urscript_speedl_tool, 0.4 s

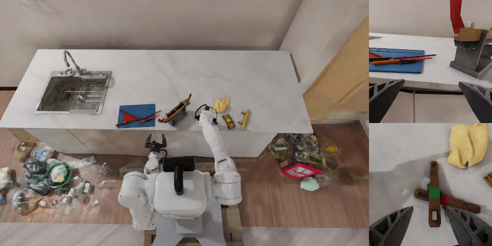R 127 1286 743, 8 87 49, 99 1 -16, 45. L -219 1317 628, -1 18 98, 100 -4 1, 76. Camera 1351, -2 88 48, 100 2 0

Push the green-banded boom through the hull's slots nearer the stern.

speedl(in_tool([0.000, 0.002, 0.002, -0.01, 0.00, 0.00]), a=5) # right
rq_move(108) # right
speedl(in_tool([0.000, 0.000, 0.000, 0.00, 0.00, 0.00]), a=5) # left
rq_move(0) # left
